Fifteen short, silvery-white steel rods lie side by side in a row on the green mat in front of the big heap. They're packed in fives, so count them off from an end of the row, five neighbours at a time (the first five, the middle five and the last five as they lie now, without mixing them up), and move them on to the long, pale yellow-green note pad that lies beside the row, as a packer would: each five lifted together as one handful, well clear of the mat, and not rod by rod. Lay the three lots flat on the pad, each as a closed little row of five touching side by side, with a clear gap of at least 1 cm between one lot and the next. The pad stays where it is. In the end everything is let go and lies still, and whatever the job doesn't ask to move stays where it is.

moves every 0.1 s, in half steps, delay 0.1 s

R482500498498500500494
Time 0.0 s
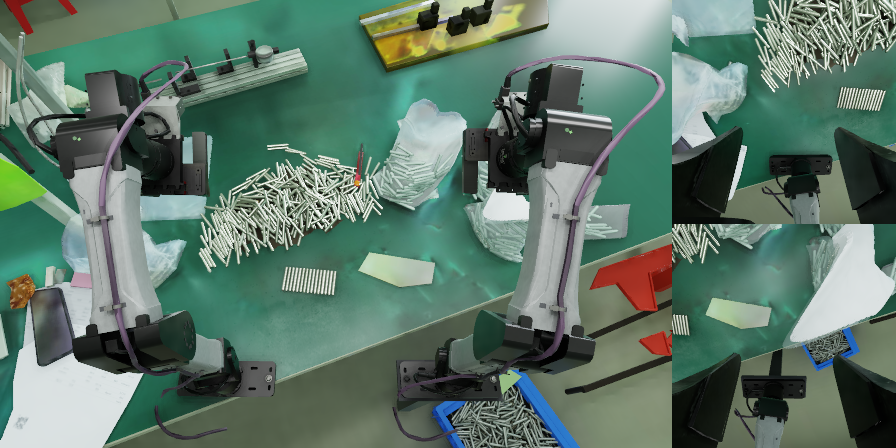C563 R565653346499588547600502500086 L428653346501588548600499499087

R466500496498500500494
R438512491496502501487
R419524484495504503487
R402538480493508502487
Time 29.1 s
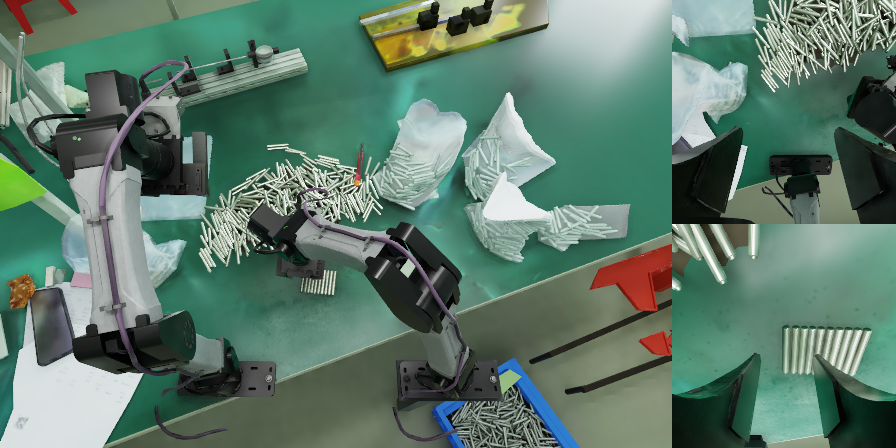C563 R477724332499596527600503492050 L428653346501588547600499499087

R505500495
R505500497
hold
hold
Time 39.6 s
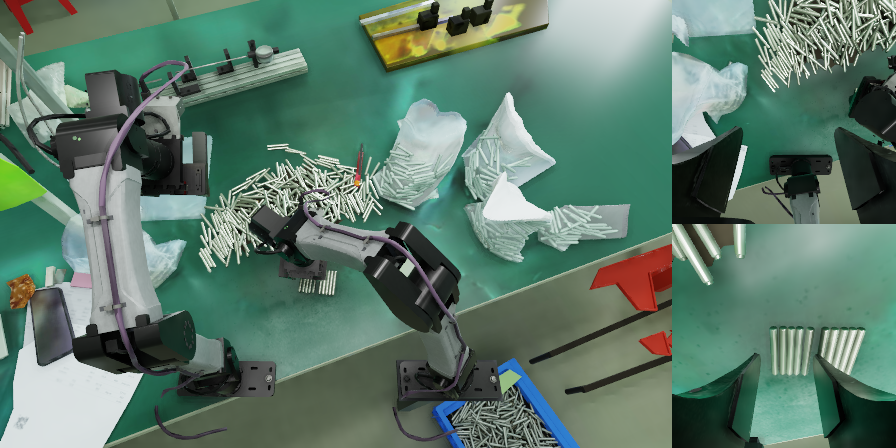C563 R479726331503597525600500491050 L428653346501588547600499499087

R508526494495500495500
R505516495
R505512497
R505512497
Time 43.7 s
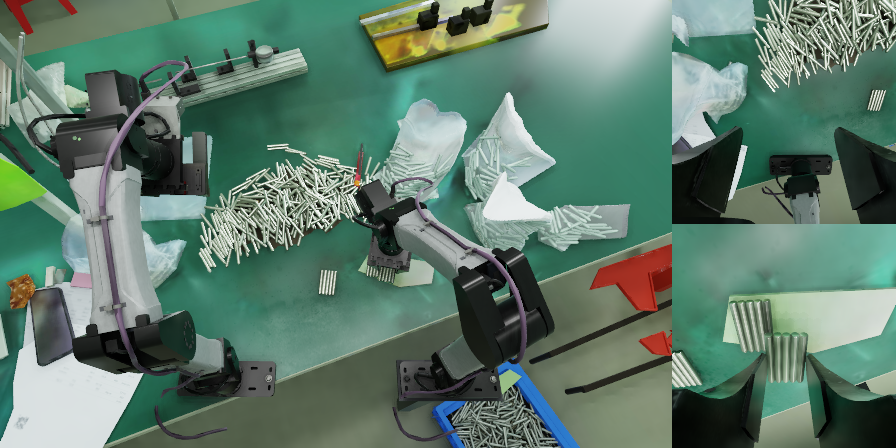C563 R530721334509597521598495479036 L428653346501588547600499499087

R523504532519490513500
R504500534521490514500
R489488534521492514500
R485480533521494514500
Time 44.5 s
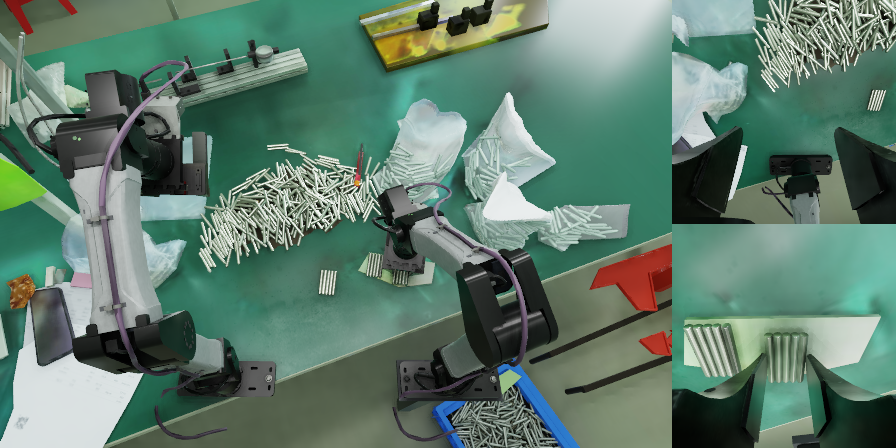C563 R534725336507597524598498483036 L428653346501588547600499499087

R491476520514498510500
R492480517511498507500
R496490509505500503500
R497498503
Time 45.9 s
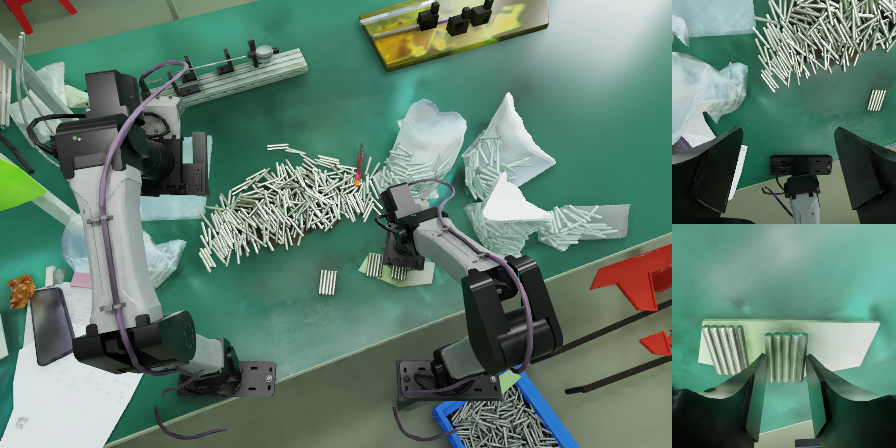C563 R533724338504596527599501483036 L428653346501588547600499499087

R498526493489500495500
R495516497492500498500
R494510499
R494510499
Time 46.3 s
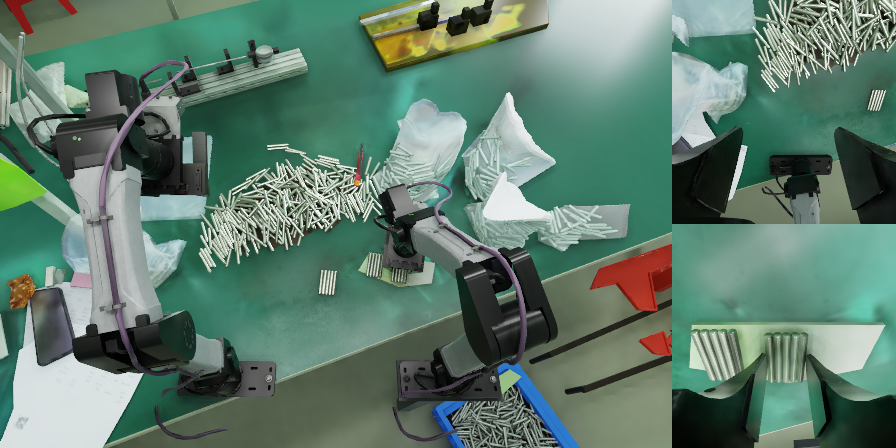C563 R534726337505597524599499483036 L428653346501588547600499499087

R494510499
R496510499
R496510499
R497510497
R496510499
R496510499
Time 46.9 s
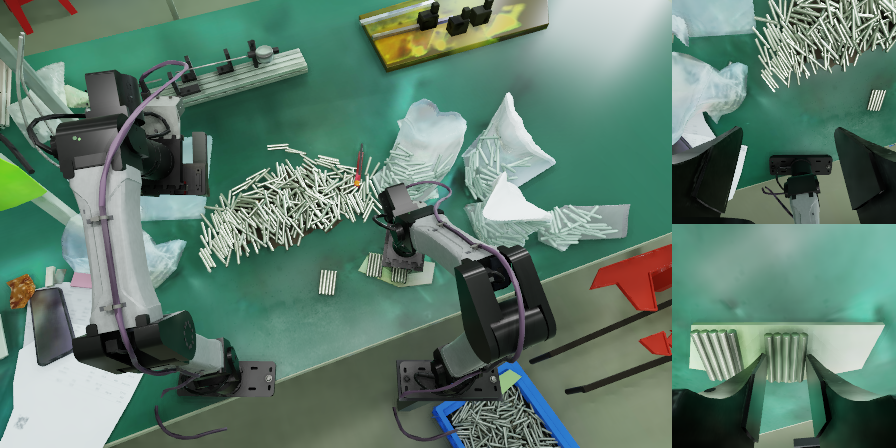C563 R534726337505597523599499483036 L428653346501588547600499499087

R496510499
R497510497
R496508499
R496508499
R496510499498500500514
R496508499498500500512
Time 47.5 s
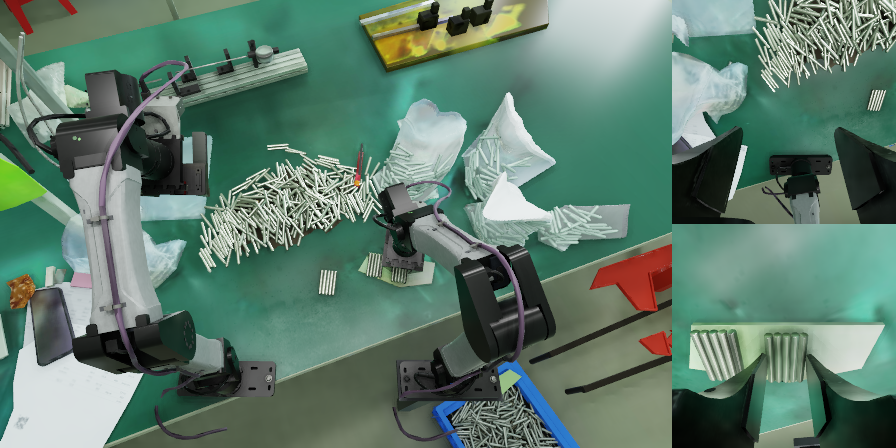C563 R534726337506597523599498483038 L428653346501588547600499499087

R494510499498500500509
R488510499
R488510499
R488510499
R488510499
R488510499
R485486509510500509500
R483462518519500513500
R480442524529500515500
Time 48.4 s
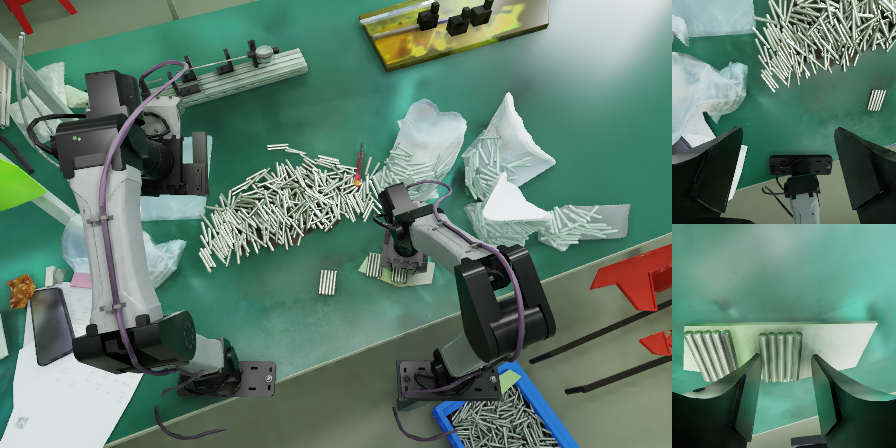C563 R534726338506597524599498483047 L428653346501588547600499499087

R482424524533500516500
R487422517532500514500
R491430510528500513500
R466444496515500508500
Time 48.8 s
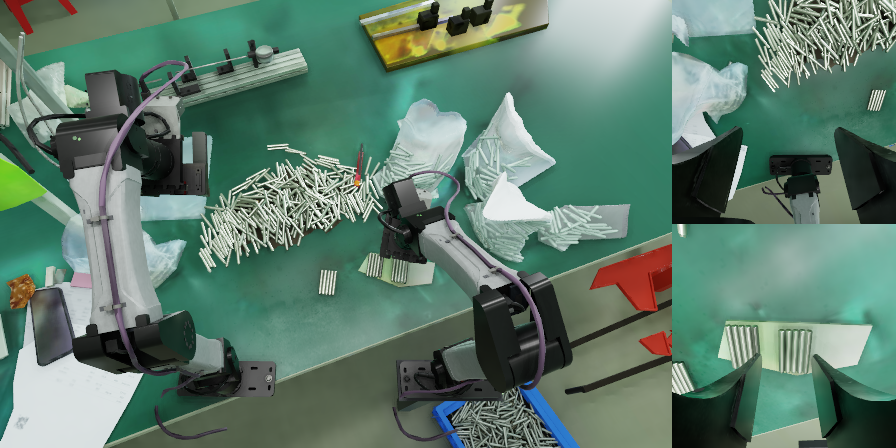C563 R531714342499591541598508484047 L428653346501588547600499499087

R442456484503498503500
R407474469492496500505
R392488461487498495505
R390512452480502489500
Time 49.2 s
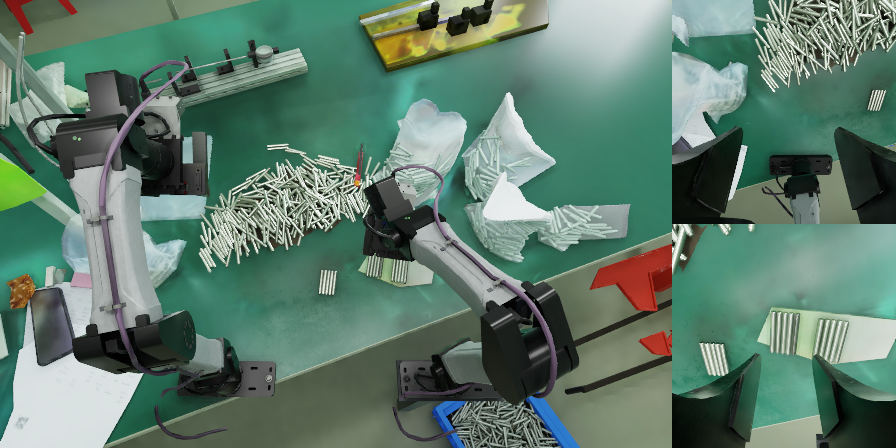C563 R513710339492592539599512493051 L428653346501588547600499499087

R393524451481506487500
R409530459483510487500
R422532464484510488500
R447536472489510487500
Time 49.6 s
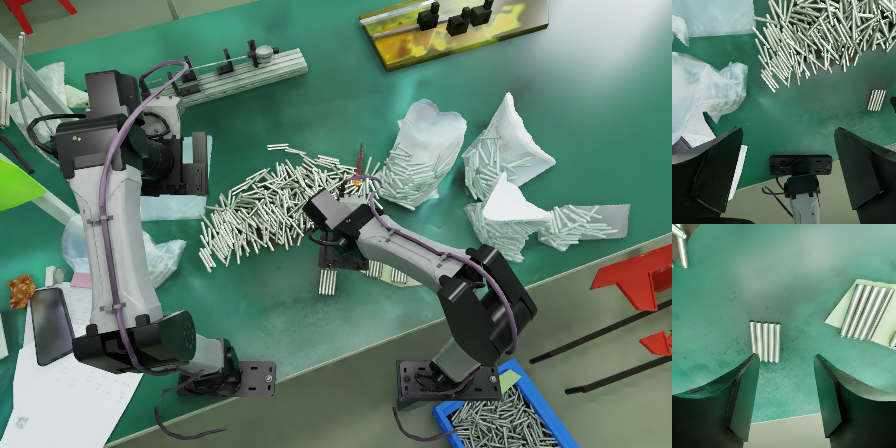C563 R495715333493595531599509495051 L428653346501588547600499499087

R462538478493508488500
R485534486496508491500
R498528493500508492500
R503512503503506495500
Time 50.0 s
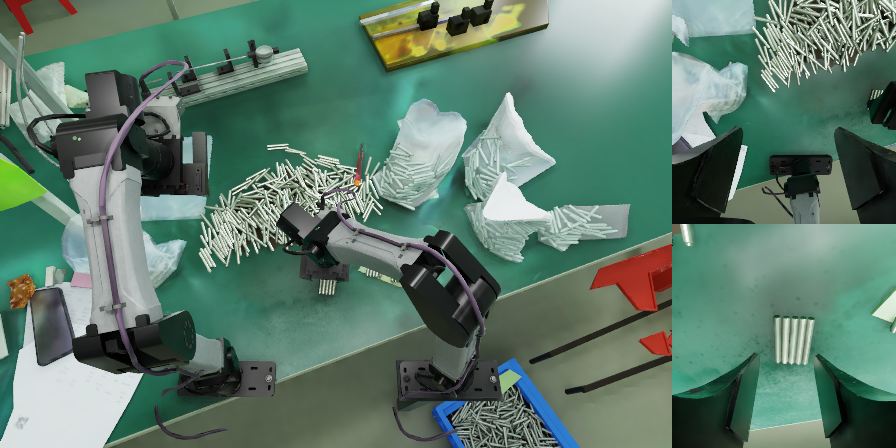C563 R489722329497597525600505493051 L428653346501588547600499499087

R505506503503506495500
R507502504503504495500
R508502502503504495500
R508500502503502495500
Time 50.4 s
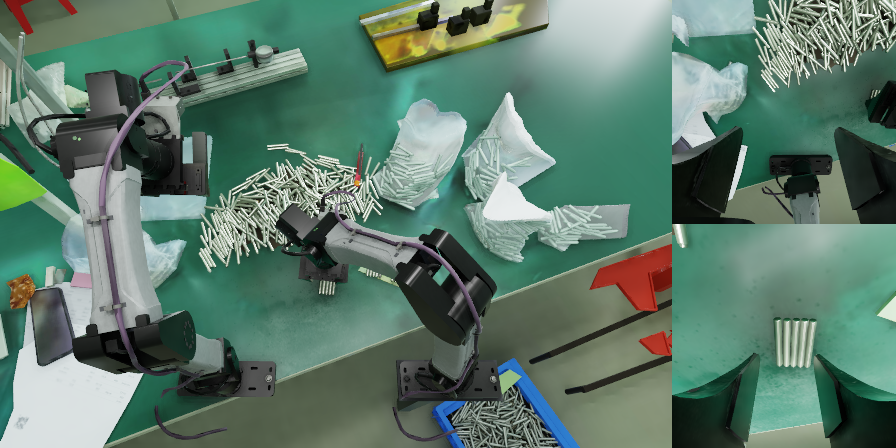C563 R489723329498597525600505491051 L428653346501588547600499499087

R508500502503502495500
R508500502503502495500
R508500502
R506500500
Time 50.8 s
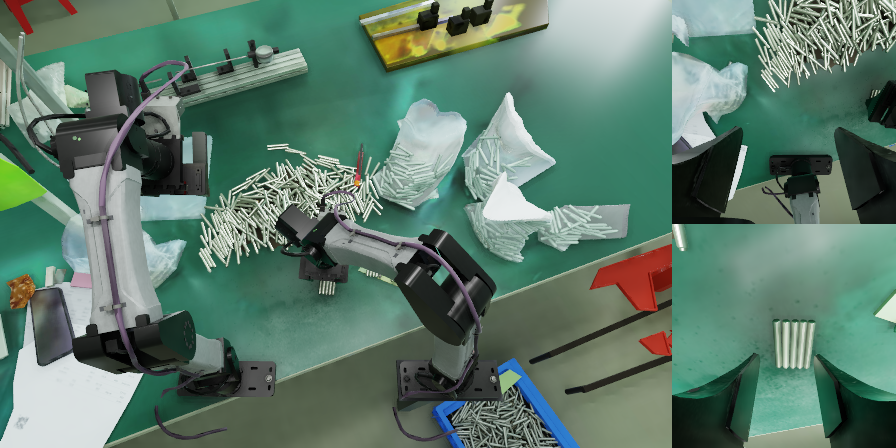C563 R490723330499596527599504491051 L428653346501588547600499499087

R504500499
hold
hold
hold
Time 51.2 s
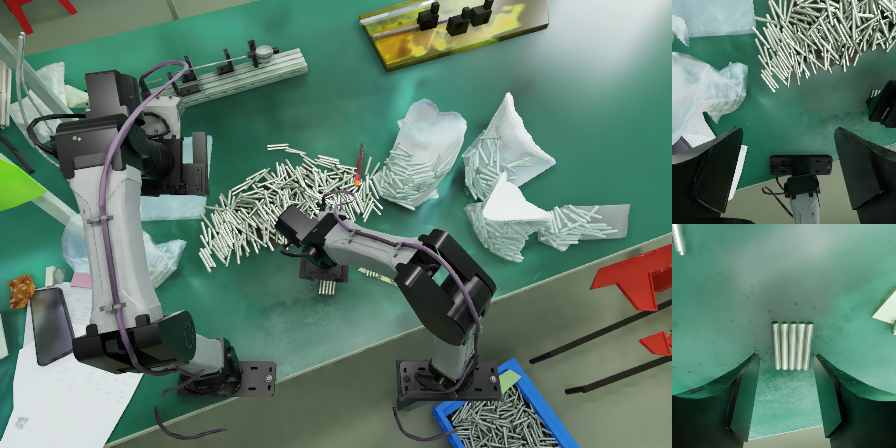C563 R490723330500596527599503490051 L428653346501588547600499499087

R505506497499500498500
R508512494497500497500
R508520492495500495500
R510526492494500492500
R513532491492500492500
R513534489492500490500
R511524490494498492500
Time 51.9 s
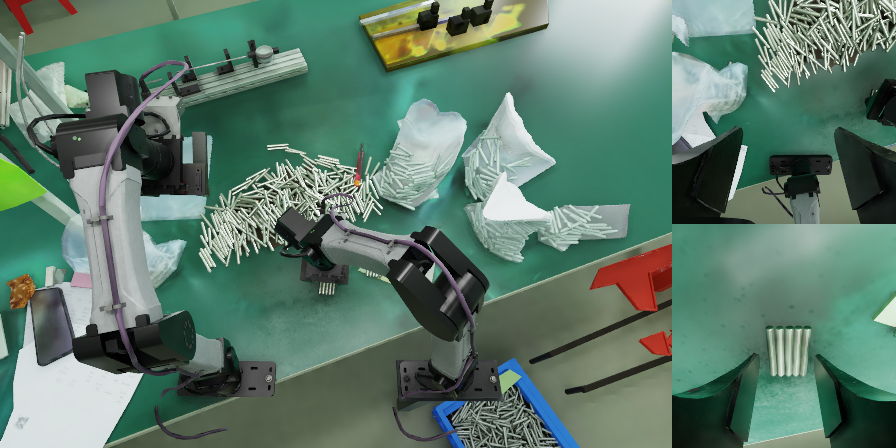C563 R491727329503597524600499490051 L428653346501588547600499499087

R508514494495498495500
R508510494
R508510494
R508510494
R508510494
R508510494
R506510493
R506510493
R505510495
R506510493
R506510493
R506510493
R508510494497500497494
R506510493497500497494
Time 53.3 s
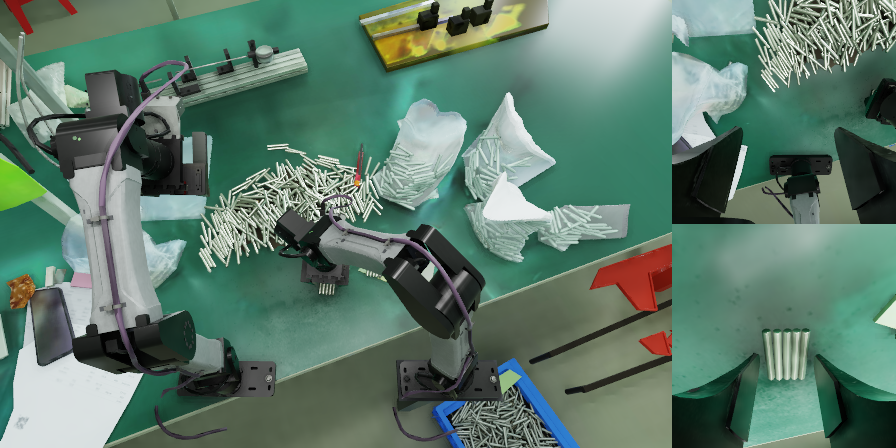C563 R491727329504597524600499490050 L428653346501588547600499499087

R508510494497500497487
R512510495497500495487
R512510493497500495487
R514510493497500495487
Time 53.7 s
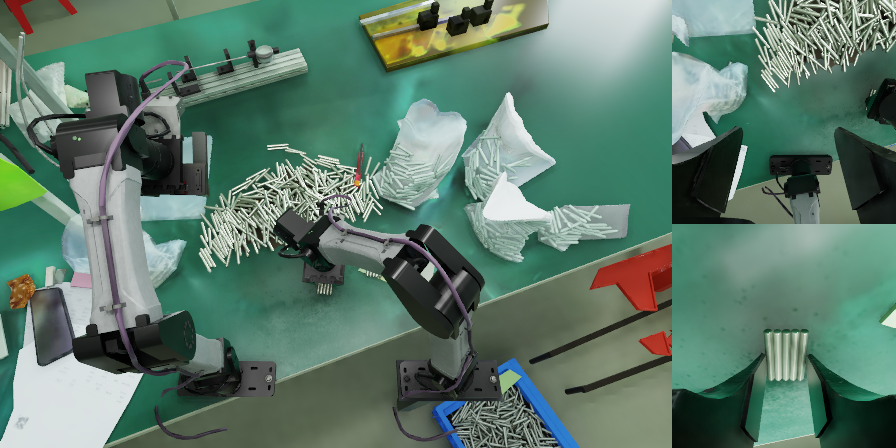C563 R490727329503597524600500491037 L428653346501588547600499499087

R514510493497500495494
R514510493497500495494
R514508493497500495494
R514508493497500495504
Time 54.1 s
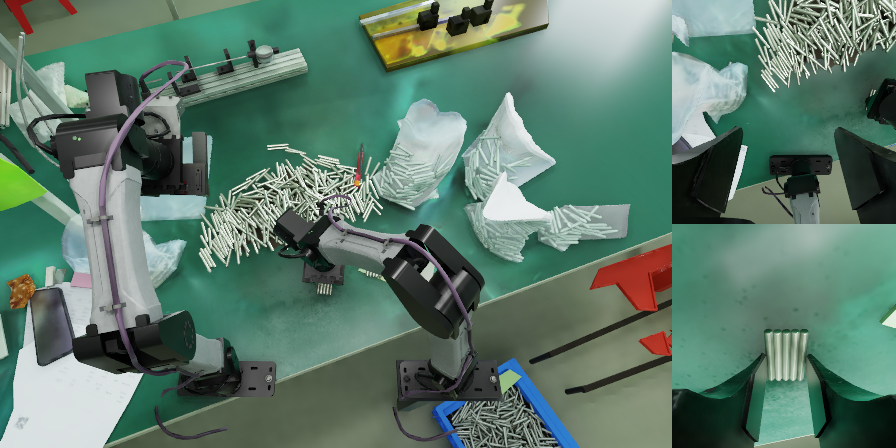C563 R490727329502597524600500491036 L428653346501588547600499499087

R509488498502500500500
R504468501507500506500
R499446506509500513500
R494426509514500518500
R488406514519500523500
R483390518524500529500
R518398519519502521500
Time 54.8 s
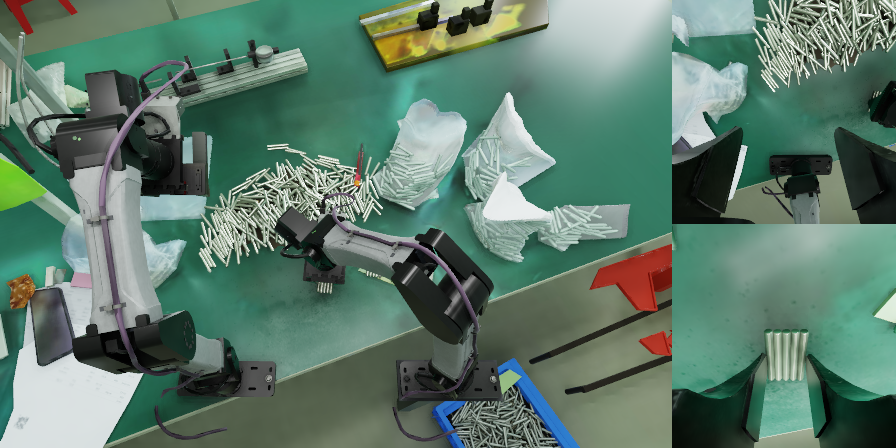C563 R489721330498596528599505491036 L428653346501588547600499499087

R557414518513502514500
R602438519507504504500
R634452523504506501500
R643464521504504501500
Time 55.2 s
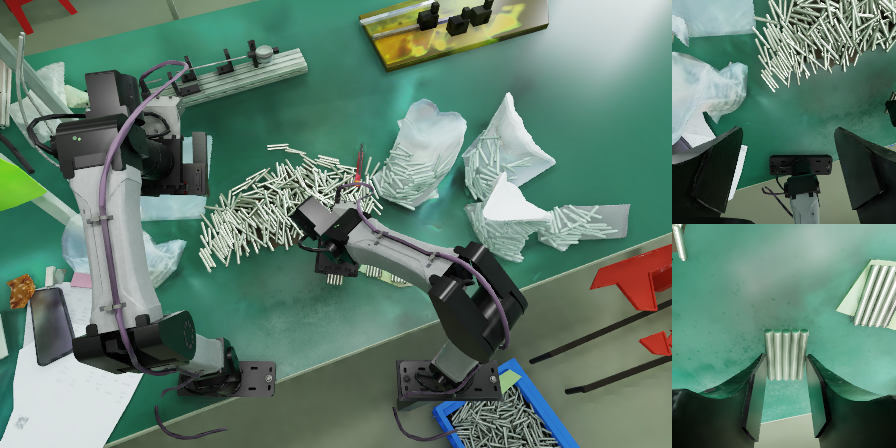C563 R503715332499595531599506487036 L428653346501588547600499499087

R638470518503498503500
R630480518503496503500
R625486519505494503500
R613496520507492504500
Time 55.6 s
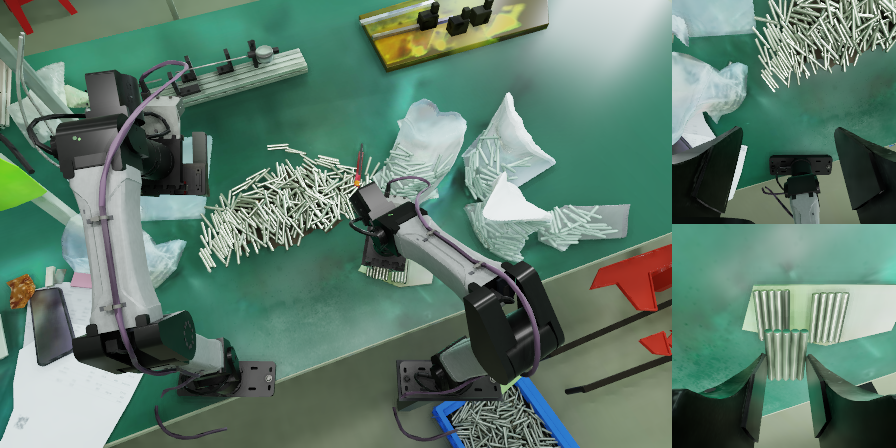C563 R528716334506596526598499480036 L428653346501588547600499499087

R599500523509490506500
R573506529513488507500
R553508536518488509500
R525510539522488510500
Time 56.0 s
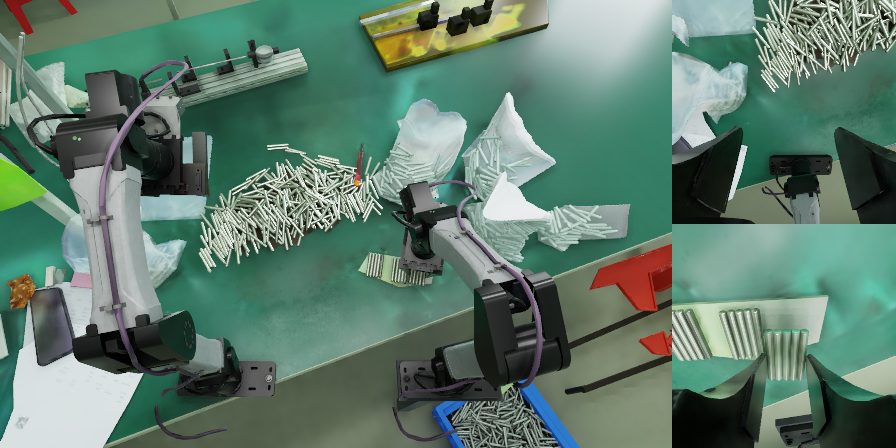C563 R546722332509597520598495480036 L428653346501588547600499499087

R509508539522490512500
R496498540522492512500
R490490539522494512500
R489482536520496511500
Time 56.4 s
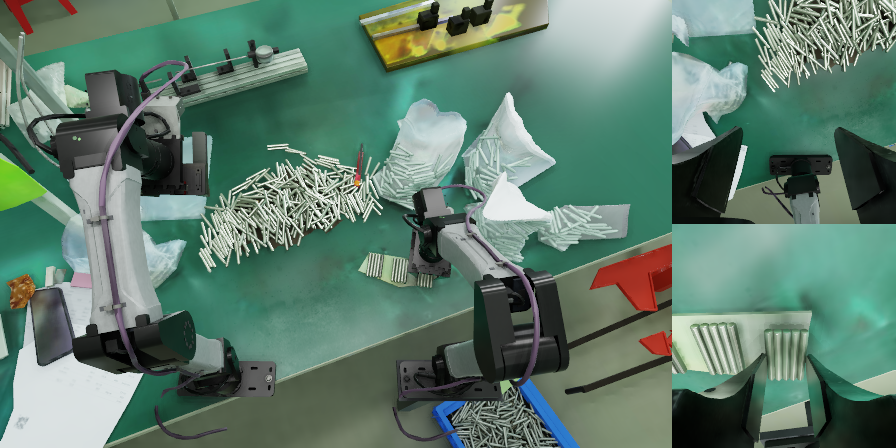C563 R548725333508597522599496483036 L428653346501588547600499499087

R489480534518498511500
R490480533518498511500
R490480533518500509500
R491480529517500508500
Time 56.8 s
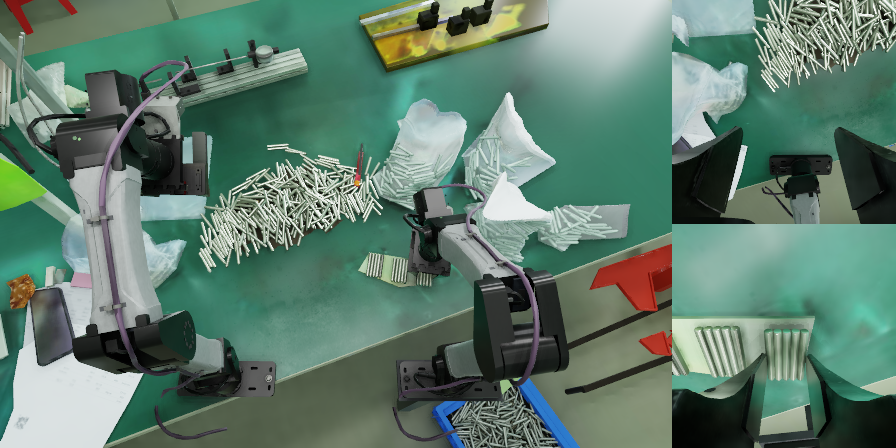C563 R547725335506597524599498484036 L428653346501588547600499499087

R493482521513500505500
R496484516509500504500
R498490510506500501500
R499494504
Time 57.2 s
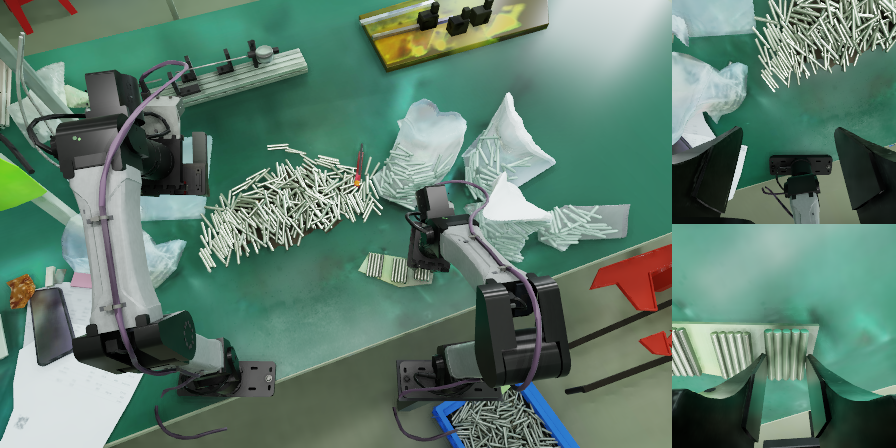C563 R547723337503596529599501484036 L428653346501588547600499499087

R500496502
R500496502
hold
hold
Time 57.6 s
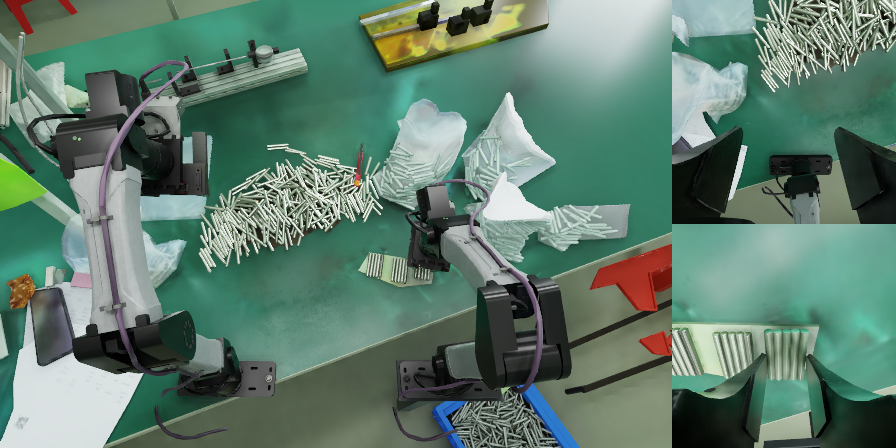C563 R547723337503596529599501484036 L428653346501588547600499499087

hold
R502504499498500500500
R507508496496500499500
R508514494492500498500
R506520491490500498500
R505528487486500499500
R506536483482500498500
R506530485484500498500
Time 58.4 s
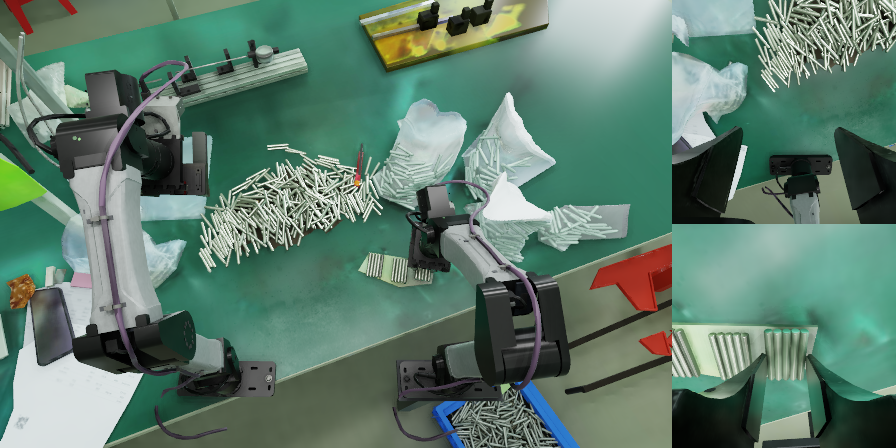C563 R547725336504596526599500484036 L428653346501588547600499499087

R505522489490500500500
R504514493492500498500
R501512494494500499500
R501512494494500499500
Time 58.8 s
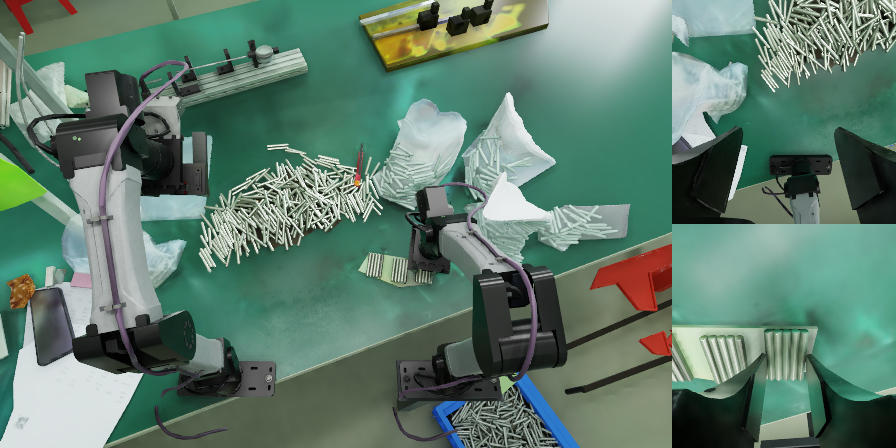C563 R547726336504597524599500484036 L428653346501588547600499499087

R502512492494500499500
R501510494
R501510494
R501510494
R501510494
R501510494
R501510494
R501510494
R501510494
R501510494
R501510494
R501510494496500501514
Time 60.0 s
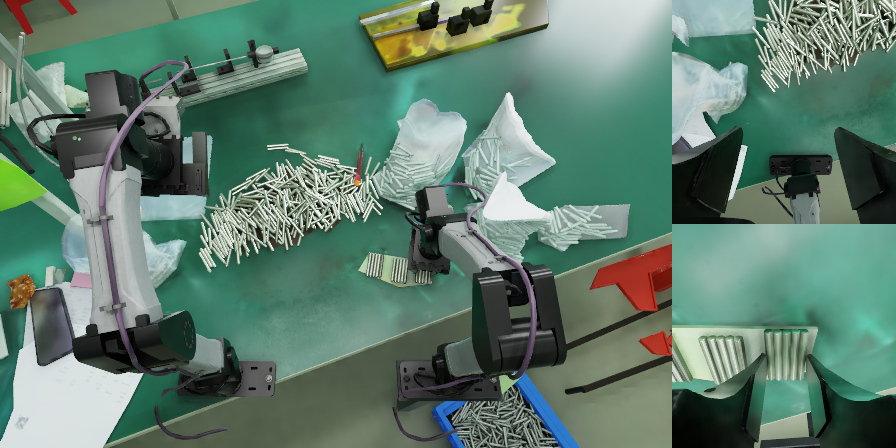C563 R547726336504597524599499484036 L428653346501588547600499499087

R501510494496500501510
R501510494496502499507
R495510497
R495510497
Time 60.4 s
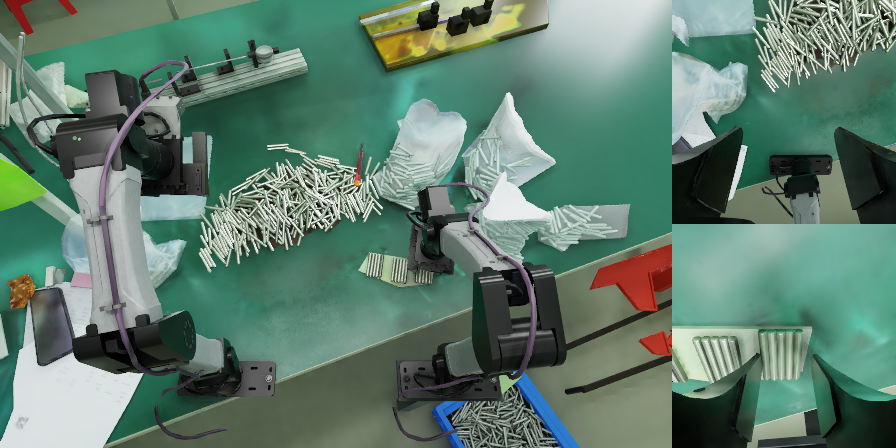C563 R548726336505597523599499484046 L428653346501588547600499499087

R495510497
R495508497
R495510497
R494484507510502502500
R491460518521502505500
R492438525532502506500
R491422529537502507500
R492424523535502507500
R492434517532500506500
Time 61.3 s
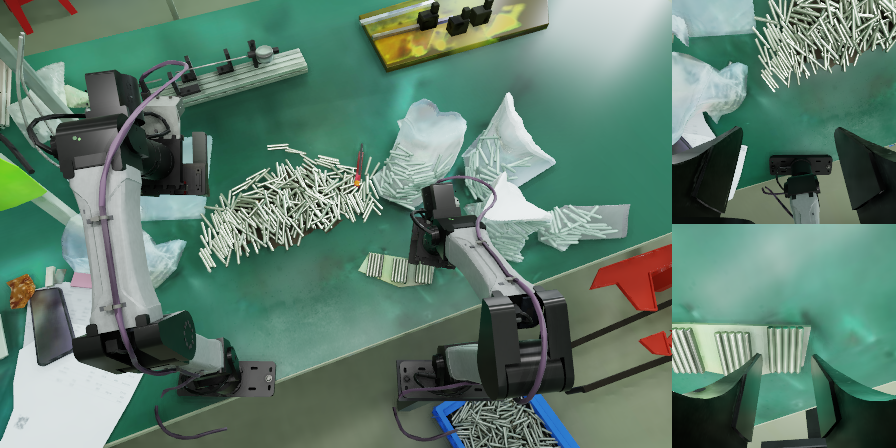C563 R548717339503592538599503484046 L428653346501588547600499499087

R482436506510500502500
R469432499490502500500
R450430487472502497540
R439436472460502496540
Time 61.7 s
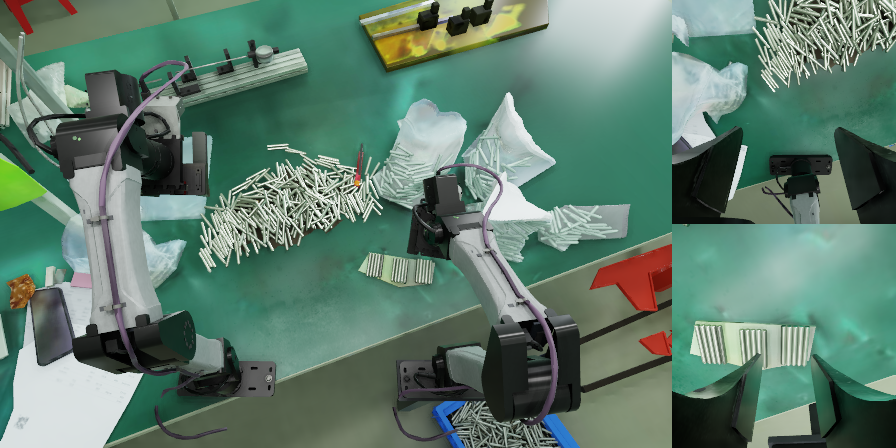C563 R543706344500591542599506487060 L428653346501588547600499499087

R448458452456506493526
R460468445461508490500
R484482449471510491500
R500490457480510491500
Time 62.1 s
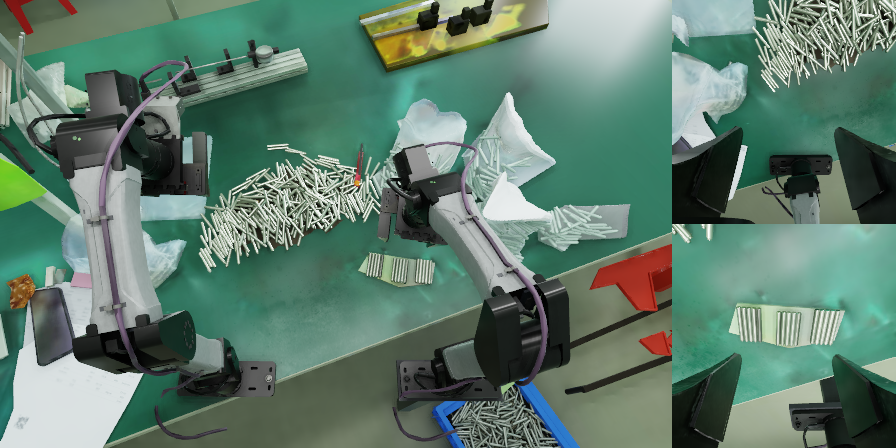C563 R533700342500596527599504487086 L428653346501588547600499499087

R510494467487508493500
R510494476491506494500
R509494482493504494500
R506494485495504495500
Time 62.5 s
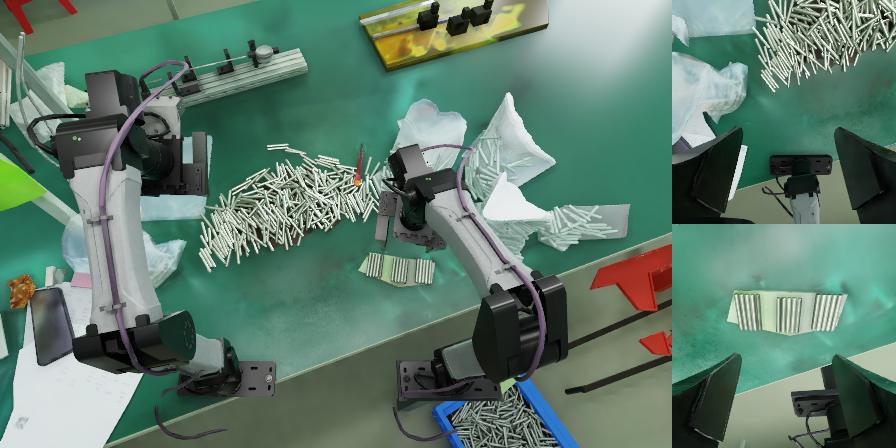C563 R534700339502597523599502485086 L428653346501588547600499499087

R505494487497504495500
R504496493
R501496494
R500496498
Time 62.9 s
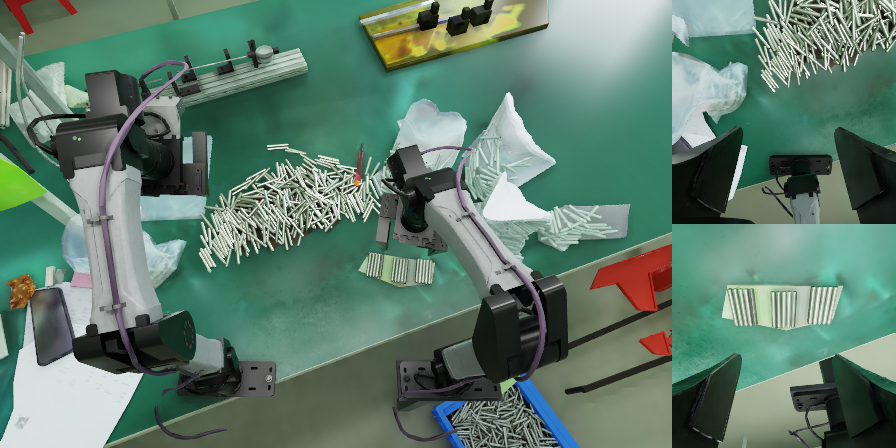C563 R535700338504598522599500483086 L428653346501588547600499499087

hold
R500496502
R500496502
hold
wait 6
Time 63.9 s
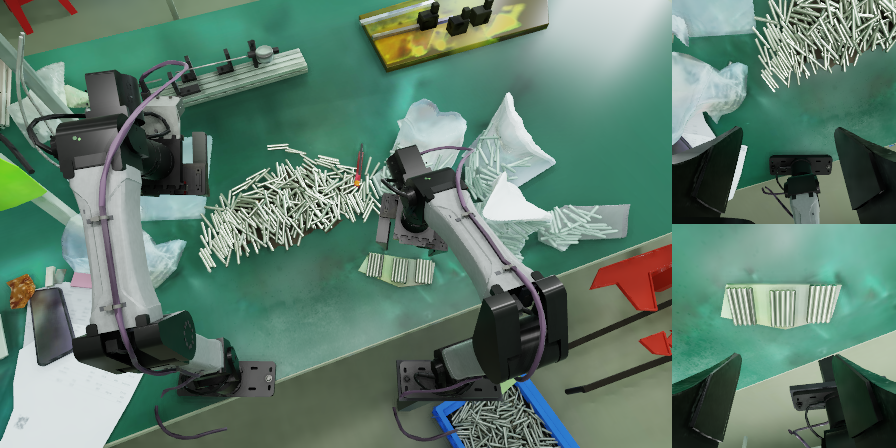C563 R535699338504597522599499483086 L428653346501588547600499499087

hold
hold
hold
hold
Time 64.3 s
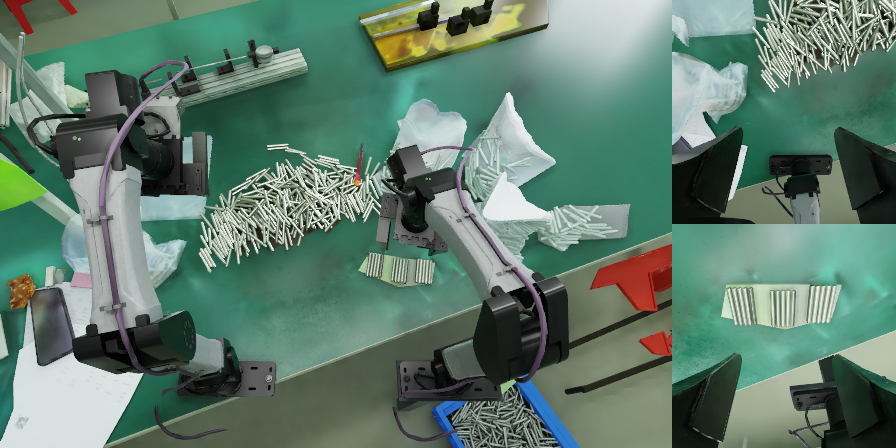C563 R535699338504597522599500483086 L428653346501588547600499499087

hold
hold
hold
hold
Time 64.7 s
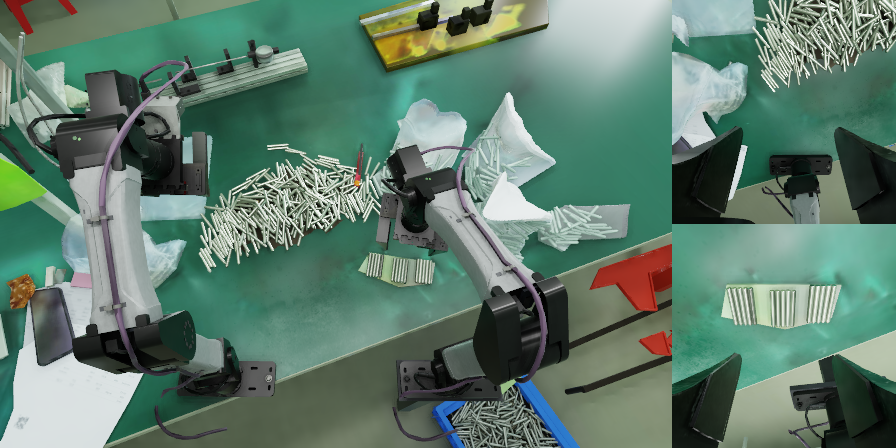C563 R535699338504597522599500483086 L428653346501588547600499499087

done
